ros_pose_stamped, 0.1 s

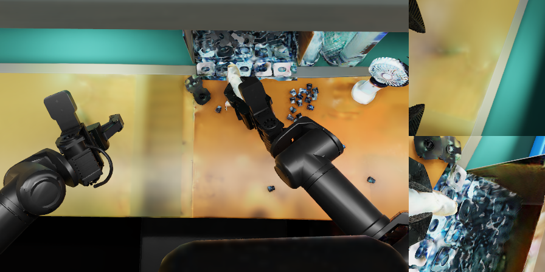R 489 -43 66, 73 29 -62, 45 -88 13, 30. L 357 329 114, 48 21 -85, 39 -92 0, 95. Camera 165 42 988, 19 0 -98, 1 -100 0
right_pose: {position: {x: 0.4887, y: -0.0432, z: 0.0657}, orientation: {x: -0.868, y: -0.238, z: -0.433, w: 0.046}}
right_gripper: {position: 0.0305}
left_pose: {position: {x: 0.3571, y: 0.3287, z: 0.1140}, orientation: {x: -0.943, y: -0.194, z: -0.264, w: 0.055}}
left_gripper: {position: 0.0946}

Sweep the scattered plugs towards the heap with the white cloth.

right_pose: {position: {x: 0.4984, y: -0.0143, z: 0.0669}, orientation: {x: -0.867, y: -0.194, z: -0.458, w: 0.035}}
right_gripper: {position: 0.0000}
left_pose: {position: {x: 0.3570, y: 0.3287, z: 0.1139}, orientation: {x: -0.943, y: -0.194, z: -0.265, w: 0.055}}
